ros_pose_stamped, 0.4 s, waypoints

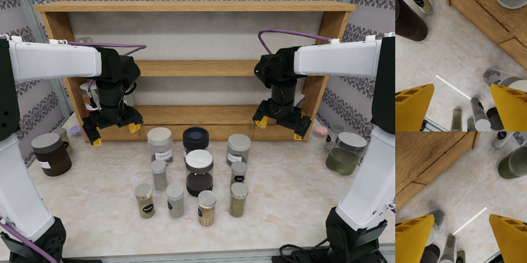R 328 -259 145, 26 -23 -94, -65 -76 1, 93. L 322 228 147, 25 18 -95, 59 -81 0, 93. Camera -229 12 530, 82 -3 -57, -4 -100 0
right_pose: {position: {x: 0.3278, y: -0.2588, z: 0.1455}, orientation: {x: 0.924, y: -0.338, z: 0.166, w: 0.064}}
right_gripper: {position: 0.0930}
left_pose: {position: {x: 0.3215, y: 0.2281, z: 0.1472}, orientation: {x: -0.939, y: -0.307, z: -0.146, w: 0.047}}
left_gripper: {position: 0.0930}

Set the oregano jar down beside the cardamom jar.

right_pose: {position: {x: 0.3091, y: -0.2302, z: 0.1786}, orientation: {x: 0.877, y: -0.479, z: -0.014, w: 0.006}}
left_pose: {position: {x: 0.3251, y: 0.1872, z: 0.1797}, orientation: {x: -0.898, y: -0.439, z: 0.012, w: 0.008}}
